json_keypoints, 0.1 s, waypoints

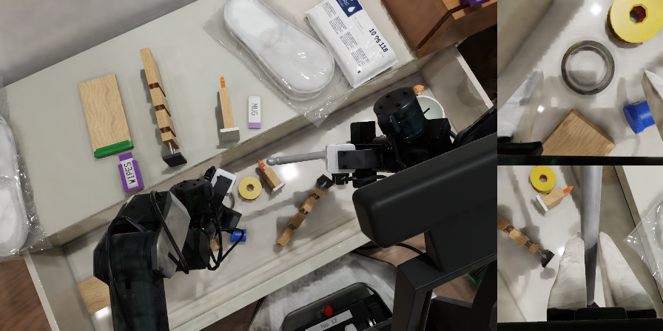R 332 -76 72, 40 47 -79, 91 -32 28, 14. L 354 145 -127, 30 -32 -90, -73 -68 0, 84. Camera 251 119 762, 17 -7 -98, -40 -92 0
{"right": {"points": [283.7, -132.3, 166.1, 316.9, -71.1, 67.0, 347.3, -81.8, 76.2]}, "left": {"points": [318.7, 184.0, -18.7, 316.2, 109.9, -126.4, 392.3, 180.7, -126.7]}}

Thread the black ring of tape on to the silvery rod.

{"right": {"points": [287.7, -131.8, 172.1, 330.0, -71.4, 76.9, 348.0, -77.8, 82.9]}, "left": {"points": [317.3, 185.5, -21.9, 311.2, 111.5, -129.9, 388.7, 182.9, -131.8]}}
